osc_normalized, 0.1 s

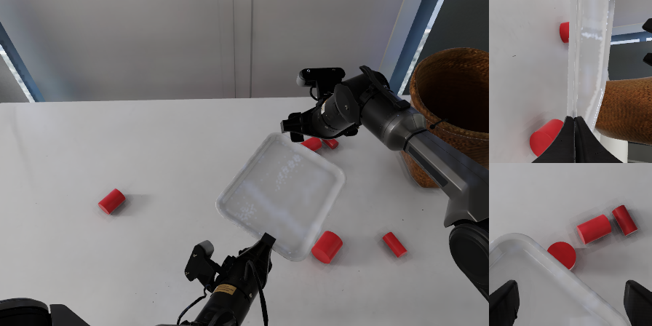R 497 -125 180, 50 9 -86, 13 -99 -3, 77. L 277 -13 122, 82 -43 -39, 24 -36 90, 4. Camera -13 28 730, 62 -1 -79, -2 -100 0

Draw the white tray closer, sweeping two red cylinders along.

[0.049, 0.036, -0.139, -0.011, 0.048, -0.009, -0.55, -0.084, 0.107, -0.031, -0.035, 0.077, 0.068, 1.00]
